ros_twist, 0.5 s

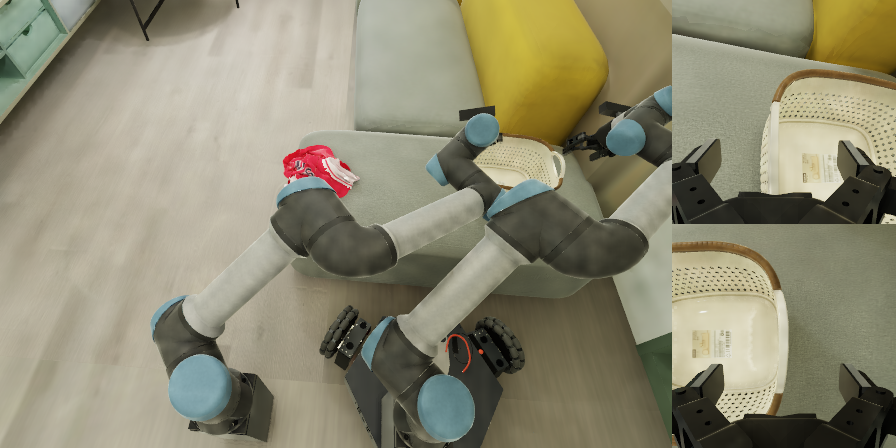R 734 -720 611, 29 14 -95, -2 -99 -15, 85. L 744 -402 615, 61 -27 -75, -4 -95 30, 85. Camera -110 -14 1433, 54 2 -84, 7 -100 3

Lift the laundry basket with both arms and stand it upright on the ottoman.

right_twist: {linear: {x: 0.001, y: -0.001, z: -0.002}, angular: {x: 0.00, y: 0.00, z: 0.00}}
right_gripper: {position: 0.085}
left_twist: {linear: {x: -0.001, y: -0.001, z: -0.003}, angular: {x: 0.00, y: 0.00, z: 0.00}}
left_gripper: {position: 0.085}
